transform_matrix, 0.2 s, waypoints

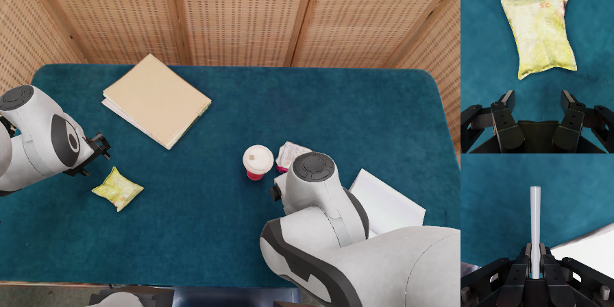R 257 -187 68, -21 -14 -97, 49 -87 2, 9. L 397 396 56, -4 -5 -100, -76 65 0, 60. Camera 143 -20 861, 37 4 -93, 10 -99 0
right matrix: 0.847 0.489 -0.207 0.257 0.469 -0.872 -0.140 -0.187 -0.249 0.021 -0.968 0.068; gripper: 0.009
left matrix: -0.647 -0.761 -0.038 0.397 -0.760 0.648 -0.052 0.396 0.064 -0.004 -0.998 0.056; gripper: 0.060

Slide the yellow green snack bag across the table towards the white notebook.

right matrix: 0.874 0.435 -0.215 0.252 0.421 -0.900 -0.112 -0.229 -0.242 0.007 -0.970 0.066; gripper: 0.000
left matrix: -0.647 -0.761 -0.044 0.395 -0.759 0.649 -0.049 0.400 0.066 0.002 -0.998 0.036
